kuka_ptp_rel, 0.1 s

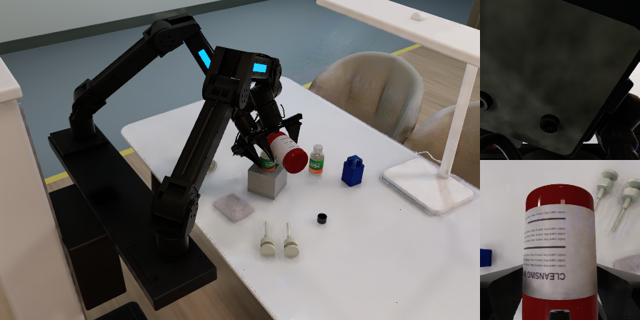R joints 32 149 125 -77 30 -43, 426 -81 170, 10 -48 -87, -97 16 -20, 63. L joints -16 143 83 0 47 -125, 432 -8 105, 9 -78 -62, -99 -11 -1, 57. Camera -269 -857 871, 47 67 -57, 82 -58 0

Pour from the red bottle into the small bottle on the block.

R: PTP_REL {A1 0.02, A2 0.14, A3 0.22, A4 -0.24, A5 0.02, A6 0.04}
R: GRIP(50.1)
L: GRIP(57.6)
